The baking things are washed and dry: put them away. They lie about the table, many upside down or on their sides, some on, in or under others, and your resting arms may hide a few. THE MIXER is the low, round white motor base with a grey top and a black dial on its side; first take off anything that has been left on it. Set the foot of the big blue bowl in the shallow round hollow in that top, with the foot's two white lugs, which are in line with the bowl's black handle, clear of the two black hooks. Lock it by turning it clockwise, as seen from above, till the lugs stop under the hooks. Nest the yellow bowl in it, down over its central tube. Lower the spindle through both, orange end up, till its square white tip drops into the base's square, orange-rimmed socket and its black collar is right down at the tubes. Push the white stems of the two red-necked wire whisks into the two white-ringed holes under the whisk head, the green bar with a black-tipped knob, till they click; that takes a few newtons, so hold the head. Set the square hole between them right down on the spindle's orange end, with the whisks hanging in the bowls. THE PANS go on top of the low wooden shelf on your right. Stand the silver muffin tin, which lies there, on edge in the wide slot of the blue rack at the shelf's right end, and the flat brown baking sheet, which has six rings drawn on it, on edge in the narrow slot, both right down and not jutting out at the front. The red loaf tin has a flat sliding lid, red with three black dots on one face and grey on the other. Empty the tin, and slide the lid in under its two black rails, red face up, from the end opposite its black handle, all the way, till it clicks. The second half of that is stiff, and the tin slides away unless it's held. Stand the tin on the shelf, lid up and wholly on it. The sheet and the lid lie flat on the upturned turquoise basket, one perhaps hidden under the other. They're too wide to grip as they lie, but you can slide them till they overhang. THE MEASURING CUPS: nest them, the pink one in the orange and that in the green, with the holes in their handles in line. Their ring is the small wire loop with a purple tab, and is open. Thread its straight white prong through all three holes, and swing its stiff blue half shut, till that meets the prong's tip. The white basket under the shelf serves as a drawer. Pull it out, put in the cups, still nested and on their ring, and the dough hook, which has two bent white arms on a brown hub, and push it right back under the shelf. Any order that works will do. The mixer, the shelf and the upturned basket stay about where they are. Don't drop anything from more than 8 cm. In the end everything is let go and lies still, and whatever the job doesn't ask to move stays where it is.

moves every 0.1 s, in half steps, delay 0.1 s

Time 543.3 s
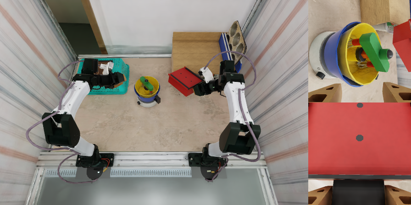C561 R555688377451578539579521557044 L456686387573557537563423493037

R566456628545532467490 L472510533507500512500
R563456623545528467490 L473506534507500510500
R566456638545534467490 L460510544508498514508
R566456638547532466490 L467508539507498512508
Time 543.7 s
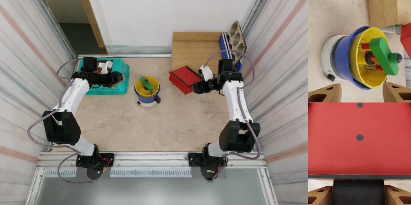C561 R555688379454579540583522552044 L453688390569561538569428492040

R569458635548530465490 L473506537507498510505
R572462636550526463490 L484508522504500505500
R575462636552526462490 L490506517
R575462636552526462490 L490504517
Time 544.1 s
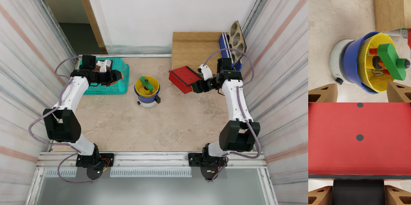C561 R554688379454580539584524549044 L451688392566564540572431492045

R575462636553524461490 L491502519
R576462635553524461490 L492502516
R576462635553524461490 L495500511
R576462635553524461490 L501496504
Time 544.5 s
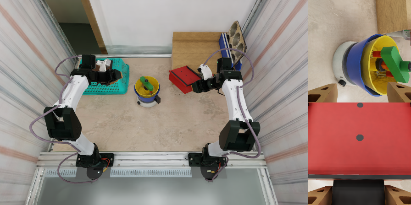C561 R554688379454580539584524549044 L449689394565564540572431492045

R576462635553524461490 L502494503
R576464635553524461490 L504494502
R576464635553524461490 L503496500
R576462635553524461490
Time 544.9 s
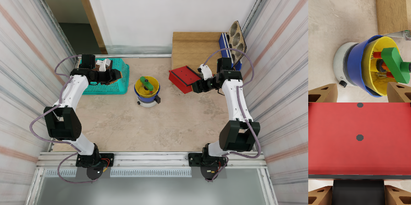C561 R554688379454580539584524549044 L449689394565564540572431491045

R500500500500500500490 L500500500500500500500
hold
R504500505
R522496533516504488490
R533490555526508481490
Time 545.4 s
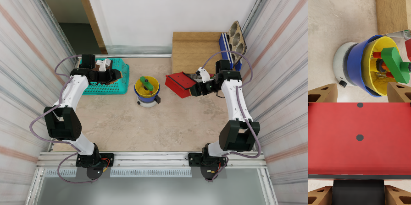C561 R550689372446580528580537548044 L449689394566564540572431491045

R535490558527508480490
R534490557527508480490
R533488558529506482490
R527488554527506483490
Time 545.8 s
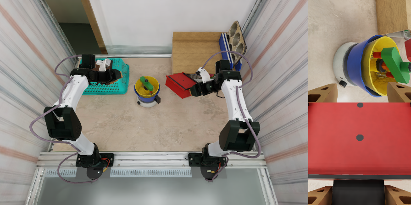C561 R551689373448581529581535548044 L449689394566564540572431491045

R523486548523504488490
R517486540520502490490
R513486535518502491490
R513486535517502493490
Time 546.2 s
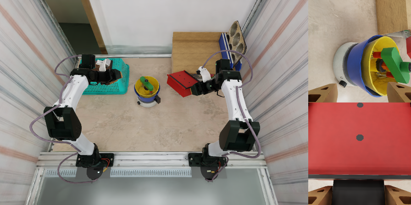C561 R552689375451581532582531548044 L449689394566564540572431491045

R513486535517502493490
R512486533517502493490
R512486533516502495490
R509486533516502495490
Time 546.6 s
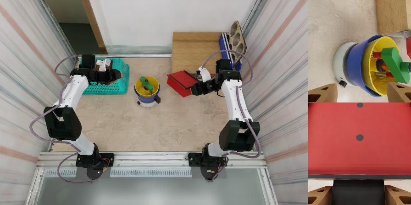C561 R552689375451581532582530549044 L449689394566564540572431491045

R509486533516504495490
R509486533515504497490
R511488532515504497490
R509482516515504497490 L491502509501498504500
R509474499515504497490 L483502517503498508500
R509466486515504497490 L468506534503496515505
R509460471515502497490 L455512543504494522505
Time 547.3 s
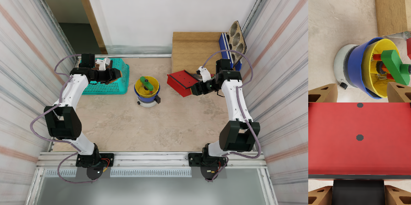C561 R553688376453581535583527549044 L448688396565564541573432490046

R496454458 L441518551504490529509
R483452450491494509490 L435524553503490535506
R480462453485492511490 L442522540501490532500
R481466450481492511490 L439522542501490532506
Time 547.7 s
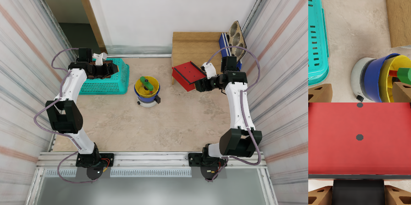C561 R557678378459578548586515548044 L441689406556568547580441489055

R480474445475492513490 L436524544500490534506
R478486447472492513490 L442522540500490530500
R478492449471492514490 L437526543501490532506
R475498449469490515490 L434526546499488533506
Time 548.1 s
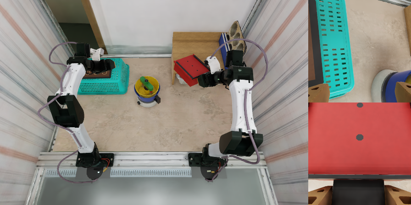C561 R558669378460576551587512548044 L433690414545573551588453490061

R475504449469490515490 L441522541500490530500
R473508450471490514490 L436522544501488532506
R471512450472490516490 L433524544500488534506
R470516452472490516490 L441522541500490530500
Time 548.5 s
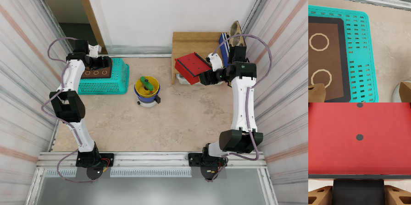C561 R559665378461577550587513548044 L425692423533576555593465492069

R471520454472492516490 L436524544499488533506
R473522456473492514490 L431524545500488534506
R473524456473492514490 L440522539500488530500
R472524458473492514490 L435524543501488532506
